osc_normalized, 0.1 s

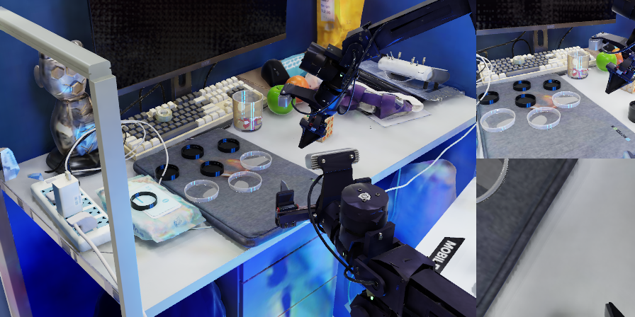R 417 -139 78, 36 15 -92, 37 -93 0, 72. L 214 183 198, 83 -56 1, -56 -83 -1, 88. Camera -198 897 725, 53 -68 -51, -79 -62 0

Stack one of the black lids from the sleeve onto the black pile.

[0.087, 0.040, 0.005, 0.014, -0.033, -0.002, -0.64, 0.000, 0.000, 0.000, 0.000, 0.000, 0.000, -1.00]
